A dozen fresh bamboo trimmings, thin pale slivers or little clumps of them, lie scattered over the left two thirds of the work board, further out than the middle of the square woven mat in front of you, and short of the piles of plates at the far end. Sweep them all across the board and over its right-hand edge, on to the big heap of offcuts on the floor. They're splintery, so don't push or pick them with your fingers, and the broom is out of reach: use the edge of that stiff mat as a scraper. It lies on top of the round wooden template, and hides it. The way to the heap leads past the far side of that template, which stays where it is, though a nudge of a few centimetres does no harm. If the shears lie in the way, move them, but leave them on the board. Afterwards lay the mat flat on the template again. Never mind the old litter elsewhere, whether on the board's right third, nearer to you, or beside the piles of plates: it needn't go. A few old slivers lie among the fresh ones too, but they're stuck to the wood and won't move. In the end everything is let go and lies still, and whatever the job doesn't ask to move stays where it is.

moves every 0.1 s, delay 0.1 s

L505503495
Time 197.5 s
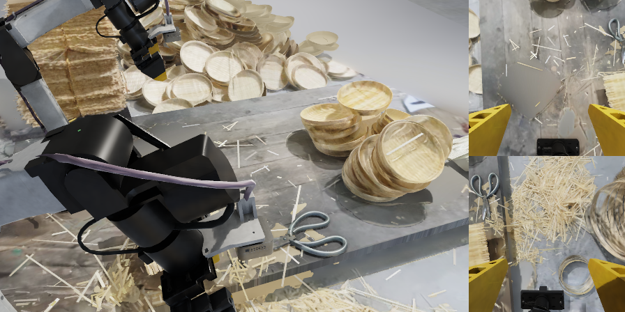C534 R495613336544589514526502403094 L449609508546588512525500403094

L510507490
L524515477500499499495
L534521467500498498495
L539527459500496498493
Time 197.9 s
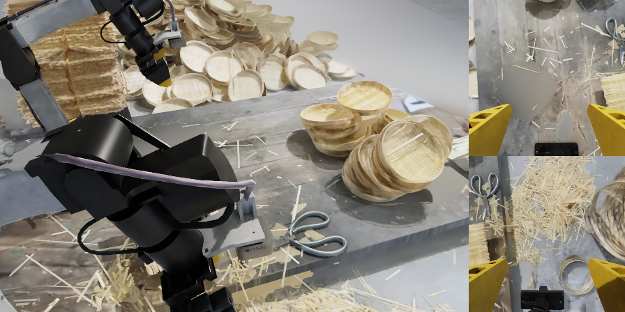C534 R495613336544589514526502403094 L454613502547588511522500402091

L541530459500494498495
L542532460500492499494
L542533461500492499500
L542534462500492499493
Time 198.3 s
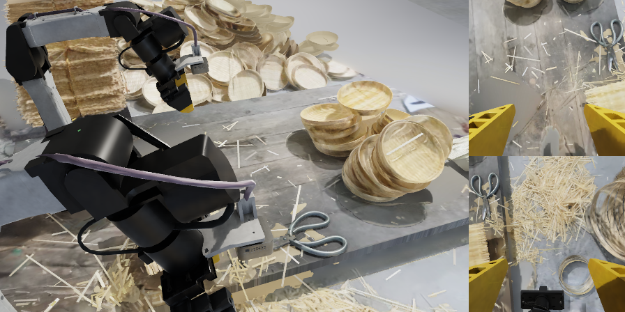C534 R495613336544589514526502403094 L470623486549587509520500402083

L541534462501492498495
L542534461501493498493
L542534461501494498495
L543534461501494497494
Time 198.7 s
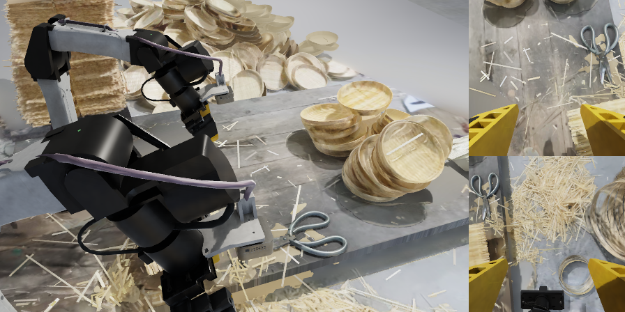C534 R495613336544589514526502403094 L485636471549586511522500402074

L546529460501494495500
L549523458500495493493
L551520457500495492495
L550522457500496493494
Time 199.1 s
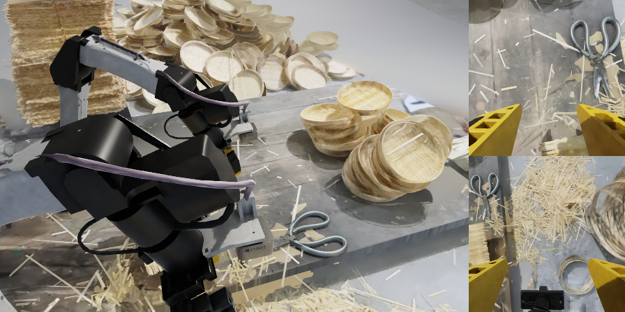C534 R495613336544589514526502403094 L496650459548587513523502403067

L551523457500496493500
L551525457500496493493
L551526457500496492495
L546523460500497492495
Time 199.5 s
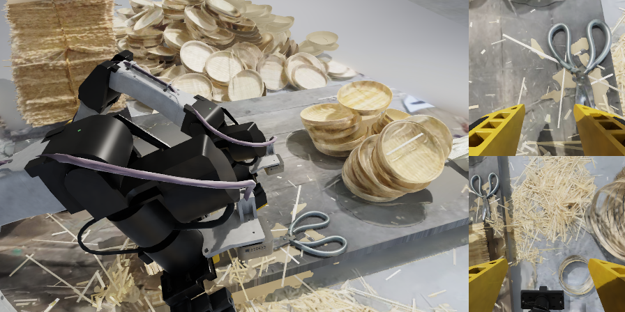C534 R495613336544589514526502403094 L513664443550585515525502403058

L541520464500497493500
L532510474499497494500
L523503483499497495500
L515496491500498495500
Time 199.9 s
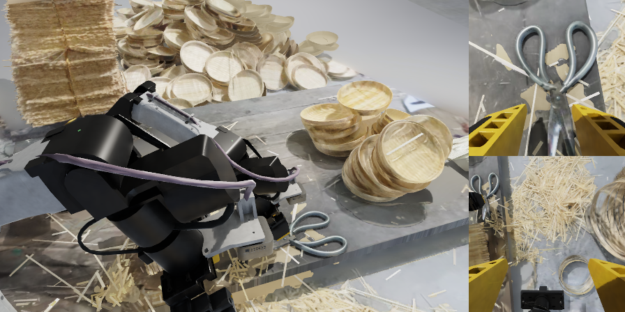C534 R495613336544589514526502403094 L524674432552584515526502403054

L511492495500498495500
L507492496500499496500
L507493496500499496500
L506494495500499497500
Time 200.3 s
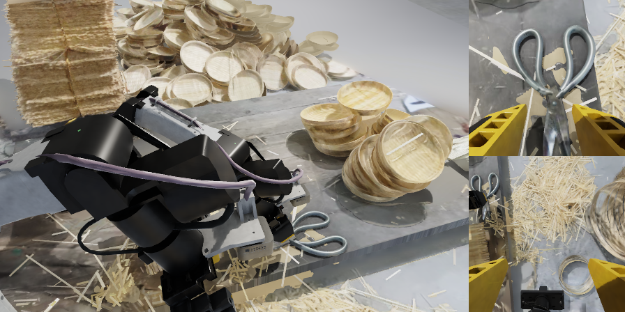C534 R495613336544589514526502403094 L526674431553583516527501404054

L506494495500499497500
L504495496
L502498499
hold
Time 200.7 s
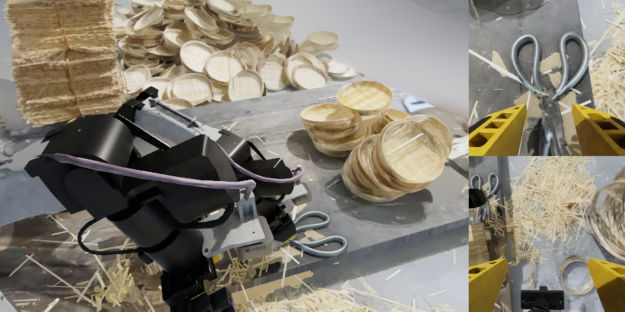C534 R495613336544589514526502403094 L527673430555582516527500404054

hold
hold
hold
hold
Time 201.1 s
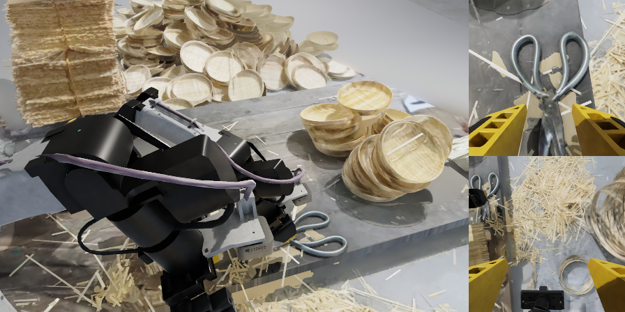C534 R495613336544589514526502403094 L527673430555582517528501404054

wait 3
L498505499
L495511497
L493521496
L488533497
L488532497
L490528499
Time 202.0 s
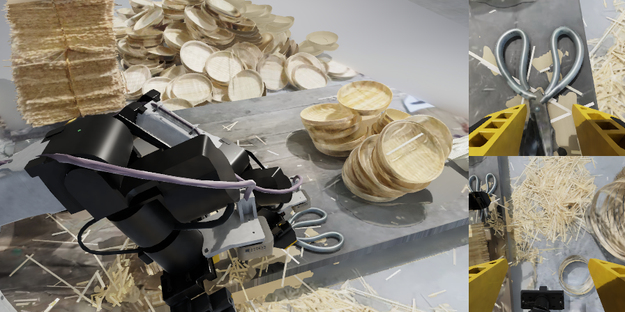C534 R495613336544589514526502403094 L527678429556581516528499404054

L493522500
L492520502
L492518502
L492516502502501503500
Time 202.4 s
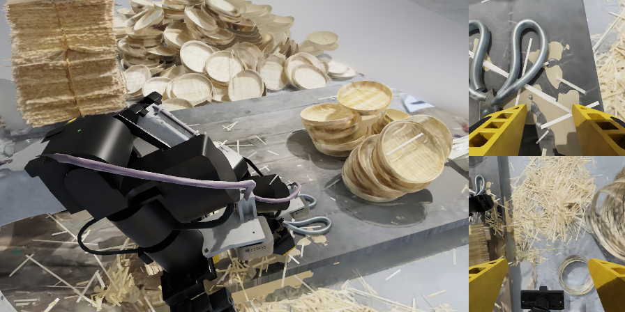C534 R495613336544589514526502403094 L527682429557581516528499404054

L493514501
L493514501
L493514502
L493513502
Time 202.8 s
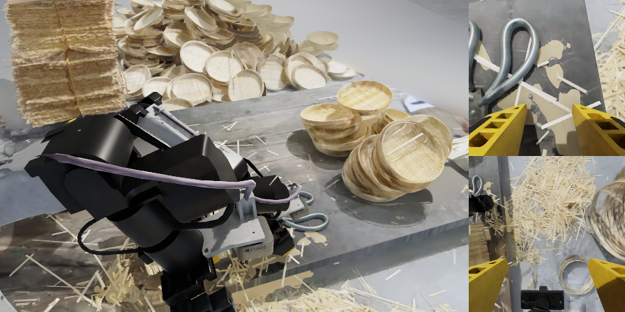C534 R495613336544589514526502403094 L526682429557581516528499404054

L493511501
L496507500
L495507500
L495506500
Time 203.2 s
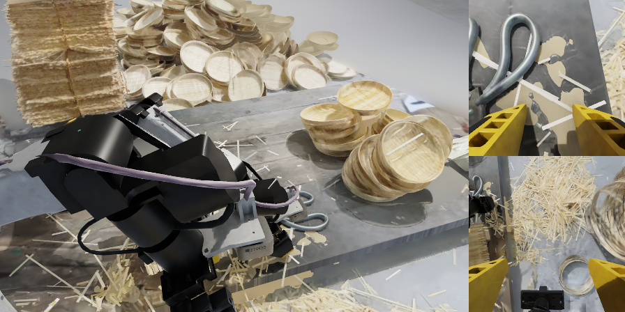C534 R495613336544589514526502403094 L526684429557581517528500404054

L495506500
L495500501
L495494501
L494482505499501503500
L494468508499501504500
L491466520497501508500
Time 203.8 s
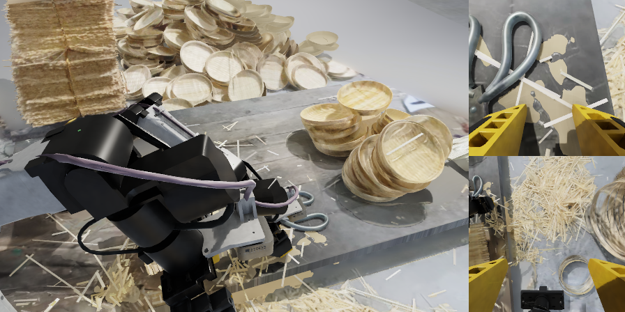C534 R495613336544589514526502403094 L525684429556581517528501404054

L493464528493501510500
L495466540490500512500
L497467546489500512500
L502473536490500507500
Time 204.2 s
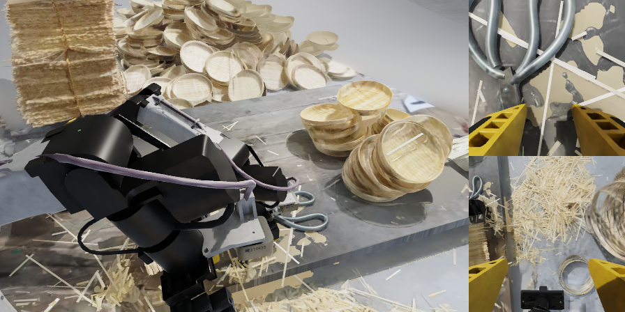C534 R495613336544589514526502403094 L517683440536592517528507404054

L505477524491501503500
L507484509493502499500
L507491503495502497500
L506496503497501497500
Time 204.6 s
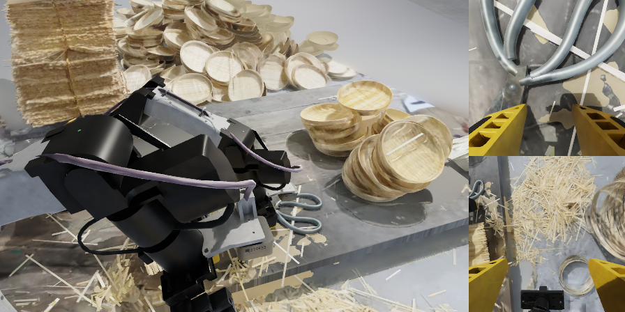C534 R495613336544589514526502403094 L515684448527596511528503404054

L505502503497501497500
L503503504
L501505504
L500504505
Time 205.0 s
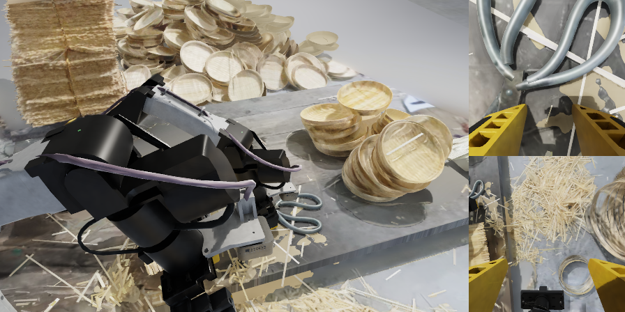C534 R495613336544589514526502403094 L517684447531595509527501404054

L500504505
L500504505
L500504505
L500504505
L500504505
L500504505
L500504505
L500498505
L500493504
L500481503
L502469501
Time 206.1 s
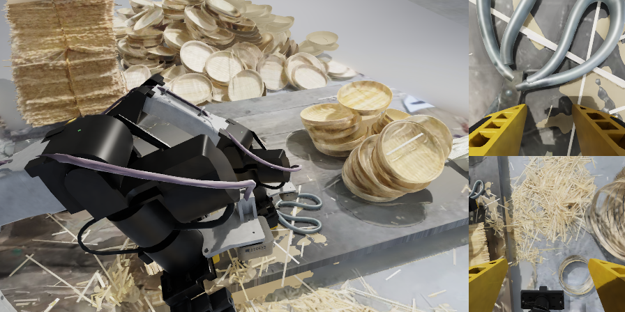C534 R495613336544589514526502403094 L516684447530595509527501404054

L507461501498502498500
L516454501497505494500
L517461507497512494500
L515468513497519495500
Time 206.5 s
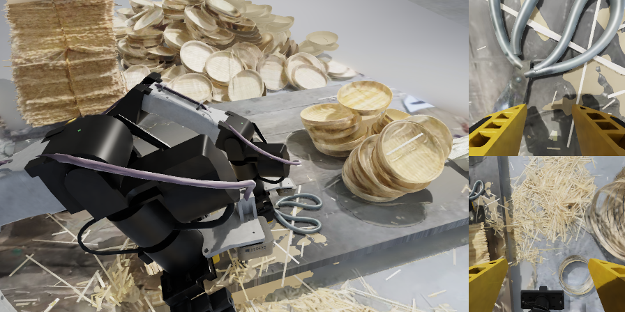C534 R495613336544589514526502403094 L513680448525596510526504403054

L514472519496524496500
L512472521496527496500
L509471519496529495500
L509468515496529494500
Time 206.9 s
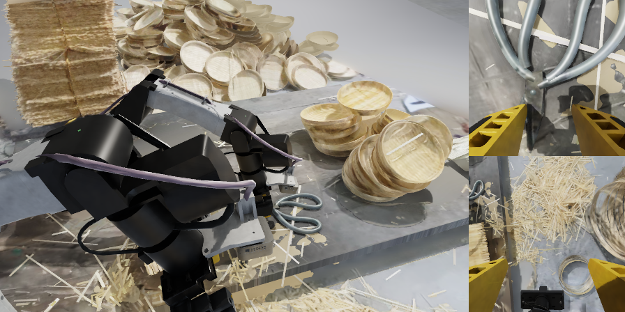C534 R495613336544589514526502403094 L515681455522598504504503400054

L509464509496525493500
L510463505496519492500
L509464501496513492500
L509465500496508492500
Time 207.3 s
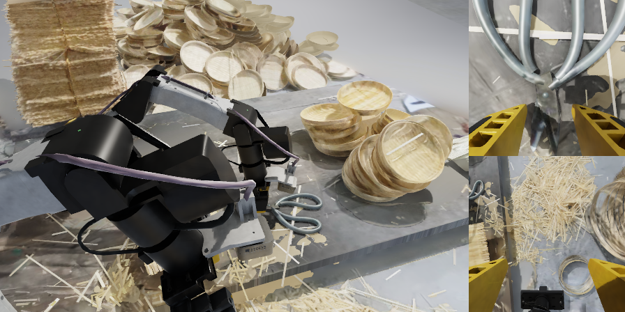C534 R495613336544589514526502403094 L515681459520598497483501402054

L509465500497504492500
L509465501497502492500
L509465501497501492500
L509465501497501492500
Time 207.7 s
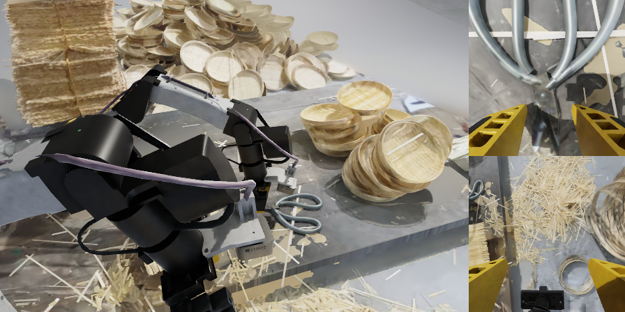C534 R495613336544589514526502403094 L515681458520598496478500402054

L508468501497500493500
L507477501498500495500
L505489500499500497500
L503496499
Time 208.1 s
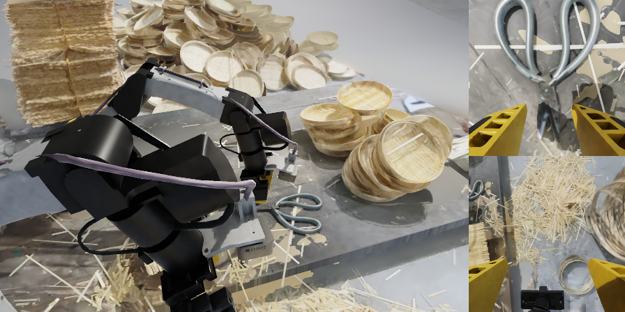C534 R495613336544589514526502403094 L517674459525597494478499403054

L503498499
L502498499
L502498499
L502499500
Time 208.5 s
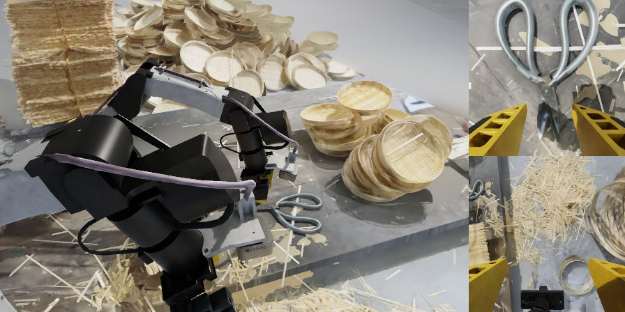C534 R495613336544589514526502403094 L517673459526596493477499403054

hold
hold
hold
hold
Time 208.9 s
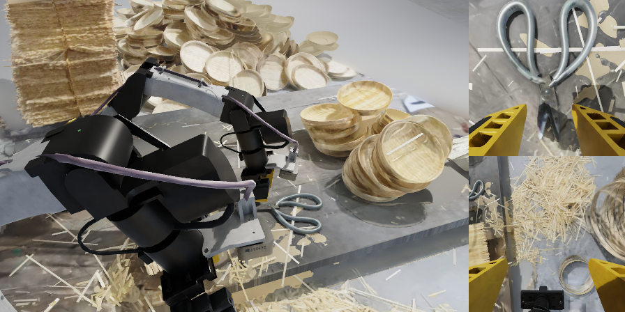C534 R495613336544589514526502403094 L517672459526596493477499403054

L500504500
L500506500
L499514500
L496523501
L492532502500500504500
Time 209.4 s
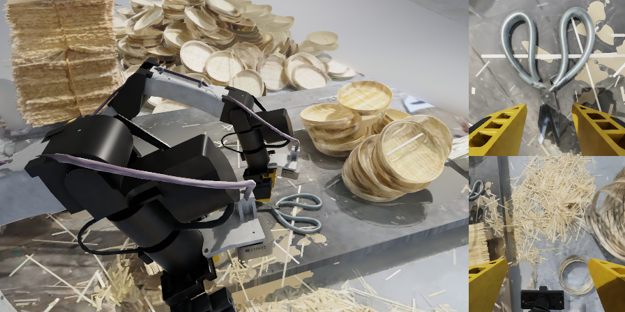C534 R495613336544589514526502403094 L520672458530595493477500403054

L488537502501500506500
L489535502501500505500
L488536503501500506500
L487534503501500507500
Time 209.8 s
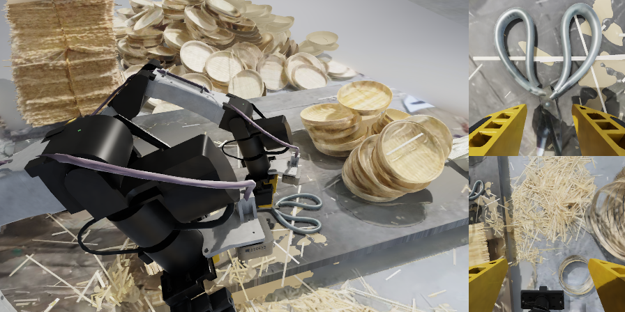C534 R495613336544589514526502403094 L520677458532594492477500403054

L488531503501500507500
L488529503501500507500
L487529503501500507500
L487529503501500507500
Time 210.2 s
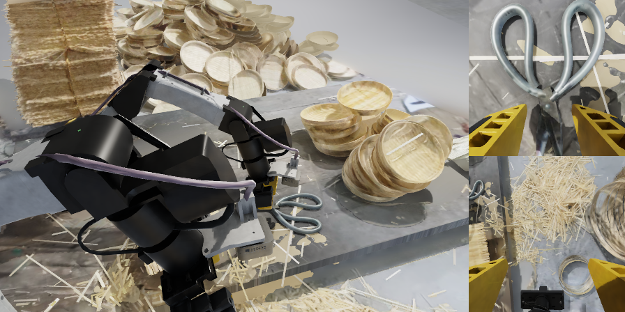C534 R495613336544589514526502403094 L520678458532594492477500403054

L487528503501500507500
L487527503501500507500
L487527503501500507500
L489523502501500506500
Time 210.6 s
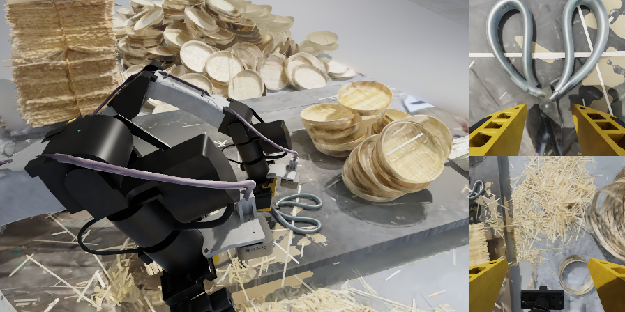C534 R495613336544589514526502403094 L519680459531595492477500403054

L493517502501500504500
L496513501500500503500
L498508501
L500503500
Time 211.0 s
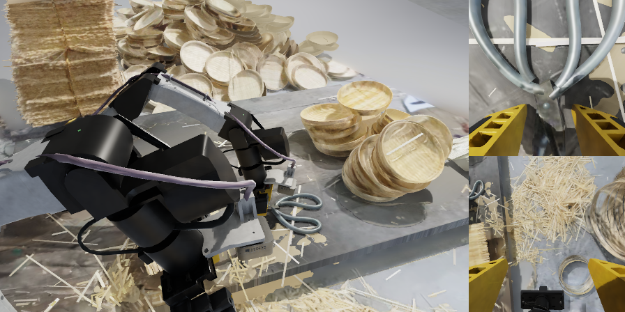C534 R495613336544589514526502403094 L517684459527596493477499403054

L499503500
L500503500
L501502500
L502499500
L502499500500500501460
L502499500500500501460
L502499500501500500468
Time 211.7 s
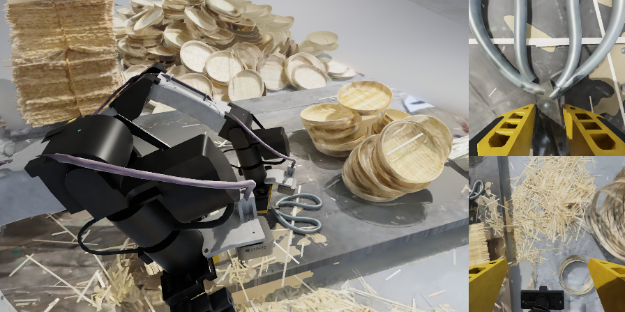C534 R495613336544589514526502403094 L517684459527596493477499403030

L503499499500499500474
L503500499500499500474
L503500499500499500474
L503494499
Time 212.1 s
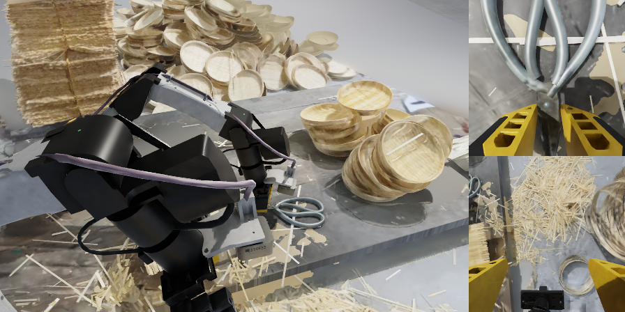C534 R495613336544589514526502403094 L517684459527596493477499403027

L502488499
L501472501
L500457502500498499490
L498450511500493496490
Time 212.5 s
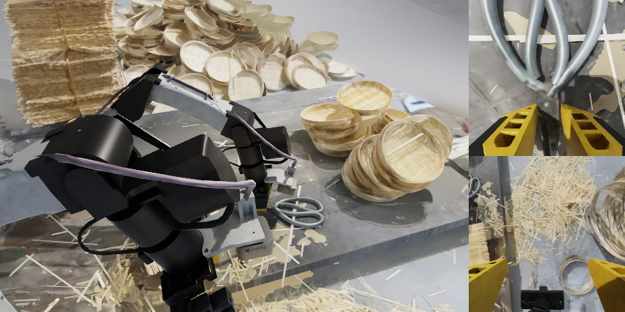C534 R495613336544589514526502403094 L517684459524597493477499403027

L498446520499487492490
L488447539500477491490
L476445555500468491490
L472447565502462489490
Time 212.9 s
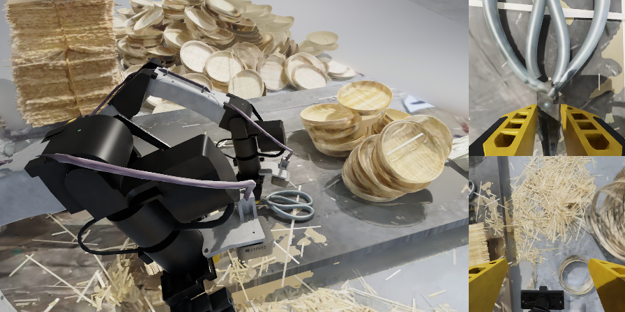C534 R495613336544589514526502403094 L509680466517599496489498401027

L472449568503459487490
L467454564503459488490
L463458560503459489490
L456463553504459489490
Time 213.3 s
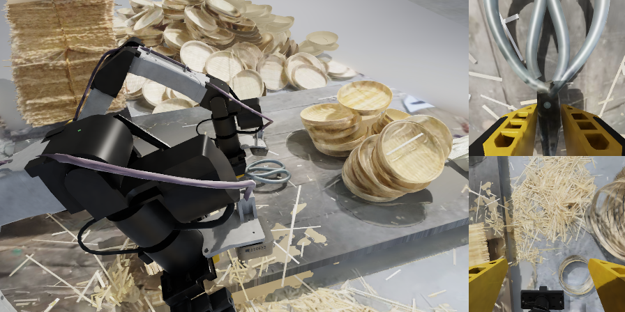C534 R495613336544589514526502403094 L495676487517598505529500404027

L450467548505458489490
L444469543506458490490
L442472541506458490490
L441474541507458490490
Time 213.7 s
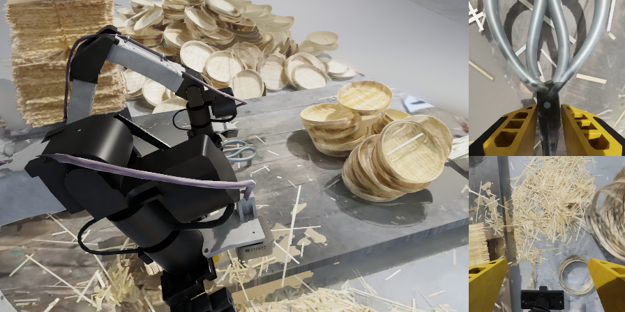C534 R495613336544589514526502403094 L475674500512598513564502424027

L440477541508457490490
L439480541509457491490
L438482541509458492490
L436484541509458493490
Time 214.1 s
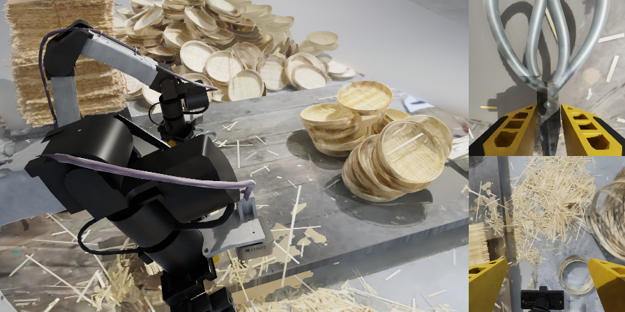C534 R495613336544589514526502403094 L453673511506598519590503457027

L434486541509459495490
L433489539509460496490
L435491538509462498490
L446499531509469498490
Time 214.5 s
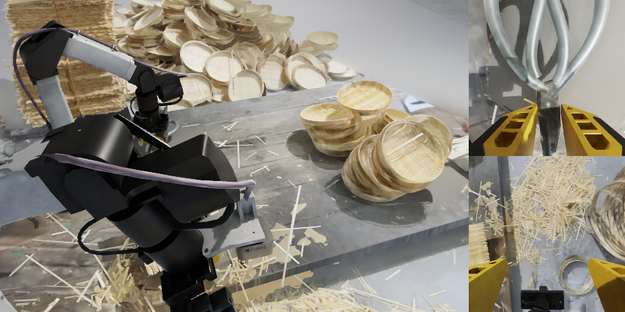C534 R495613336544589514526502403094 L434673521499598521600502495027

L456506525509476499490
L473513516509485499490
L484517512509491500490
L491515509508496500490
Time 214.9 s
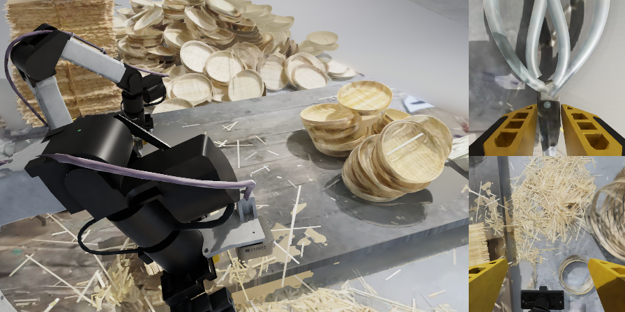C534 R495613336544589514526502403094 L419679527493597521597501524027

L491514507507497502490
L491507506506497502490
L491505503505498502490
L492502501504498502537
